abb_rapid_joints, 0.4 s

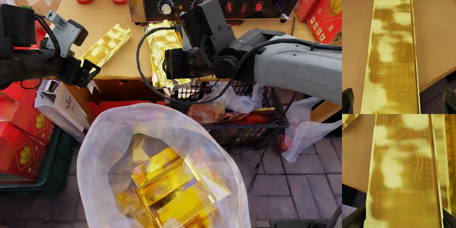R joints 40 109 85 -22 4 26, 409 -20 53, 59 40 -70, 30 -92 -27, 59. L joints -13 89 62 -14 8 18, 422 224 58, 68 -31 -66, -52 -85 -13, 84. Camera 38 6 450, 49 -2 -87, -3 -100 1
T_ROB_R: MoveAbsJ [40.3,108.7,85.5,-21.6,4.3,26.4], vmax, fine, tool0;
T_ROB_R: g_MoveTo 58.5;
T_ROB_L: MoveAbsJ [-13.3,88.9,61.5,-14.4,8.4,17.7], vmax, fine, tool0;
T_ROB_L: g_MoveTo 84.2;

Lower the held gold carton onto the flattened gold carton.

T_ROB_R: MoveAbsJ [40.9,110.0,86.1,-18.5,6.9,27.0], vmax, fine, tool0;
T_ROB_R: g_MoveTo 58.0;
T_ROB_L: MoveAbsJ [-13.1,89.8,62.5,-6.5,10.0,18.1], vmax, fine, tool0;
T_ROB_L: g_MoveTo 84.4;
